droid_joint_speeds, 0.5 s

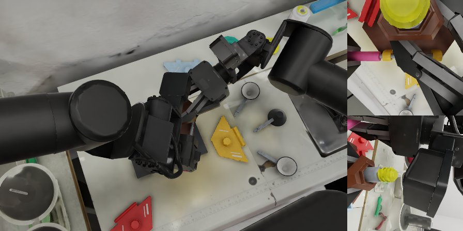R joints -24 -44 36 -107 -30 10 67, 358 -41 196, -19 93 -32, 98 21 3, 33. L joints 71 156 60 -119 164 28 44, 256 -25 167, -14 -23 -96, -53 -81 26, 14. Camera 148 47 799, 32 -14 -94, -39 -92 0

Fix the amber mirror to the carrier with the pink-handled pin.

[0.00, 0.00, 0.00, 0.00, 0.00, 0.00, 0.00, 1.00, 0.04, -0.11, 0.02, -0.17, -0.04, -0.07, 0.08, 1.00]
